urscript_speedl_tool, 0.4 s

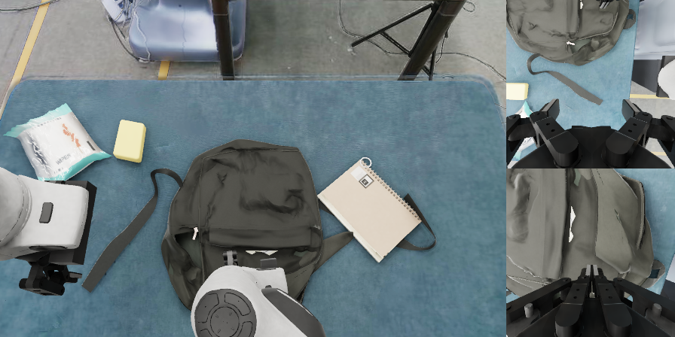R -47 739 69, -3 97 22, 11 23 -97, 1. L -267 528 102, 2 100 2, 0 2 -100, 85. Camera 847, -1 92 39, 100 1 0

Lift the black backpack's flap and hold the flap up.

speedl(in_tool([-0.001, -0.001, -0.001, 0.00, 0.00, 0.00]), a=5) # right
rq_move(255) # right
speedl(in_tool([0.000, 0.000, 0.000, 0.00, 0.00, 0.00]), a=5) # left
rq_move(0) # left
